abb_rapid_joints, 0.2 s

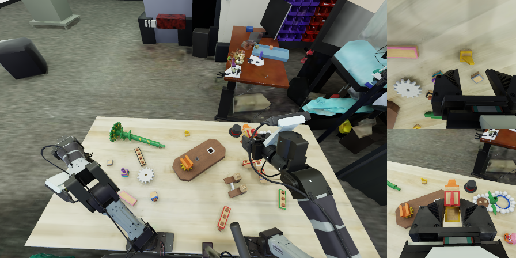R joints 16 61 75 -39 0 0, 347 -151 337, 87 25 -43, 27 -96 0, 31. L joints 50 118 103 -74 1 -103, 263 555 79, 3 1 -100, 45 89 2, 61. Camera -58 76 865, 63 1 -78, 4 -100 2
T_ROB_R: MoveAbsJ [15.9,61.1,74.8,-38.8,0.0,-0.2], vmax, fine, tool0;
T_ROB_R: g_MoveTo 31.1;
T_ROB_L: MoveAbsJ [49.7,117.7,103.3,-73.8,0.9,-103.3], vmax, fine, tool0;
T_ROB_L: g_MoveTo 60.5;

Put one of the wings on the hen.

T_ROB_R: MoveAbsJ [15.9,61.1,75.4,-38.9,0.4,-0.1], vmax, fine, tool0;
T_ROB_R: g_MoveTo 0.0;
T_ROB_L: MoveAbsJ [49.7,118.0,98.0,-68.0,0.1,-104.2], vmax, fine, tool0;
T_ROB_L: g_MoveTo 61.6;
